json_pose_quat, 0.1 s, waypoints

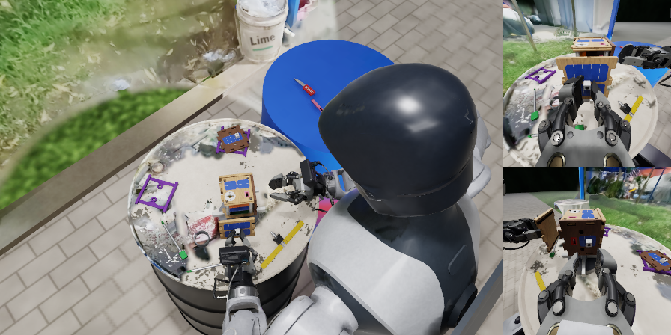R 338 -53 131, 65 76 -1, 76 -65 1, 31. L 313 109 130, 77 -64 0, -64 -77 0, 12. Camera -13 398 1192, 36 -37 -86, -72 -70 0
{"right": {"position": [0.338, -0.053, 0.131], "rotation": [0.291, -0.645, -0.297, -0.641], "gripper": 0.031}, "left": {"position": [0.313, 0.109, 0.130], "rotation": [0.241, 0.663, -0.243, 0.666], "gripper": 0.012}}

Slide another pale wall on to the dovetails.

{"right": {"position": [0.363, -0.029, 0.129], "rotation": [0.292, -0.644, -0.299, -0.641], "gripper": 0.032}, "left": {"rotation": [0.241, 0.662, -0.244, 0.667], "gripper": 0.000}}
